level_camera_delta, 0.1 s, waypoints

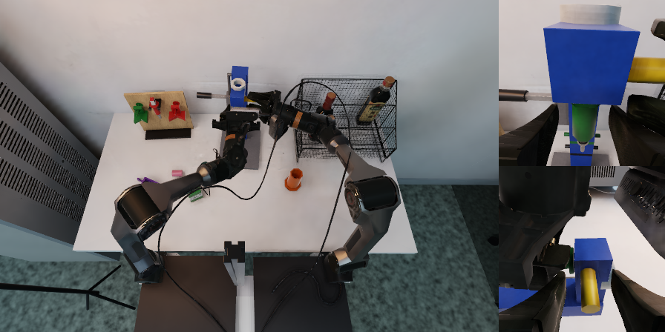R 19 618 530, -91 -3 40, 2 -100 -3, 46. L -24 671 547, 5 18 98, 100 0 -5, 48. Camera 965, 2 89 46, 100 -2 0

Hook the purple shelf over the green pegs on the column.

R503501502500502499501 L500500500500500500501
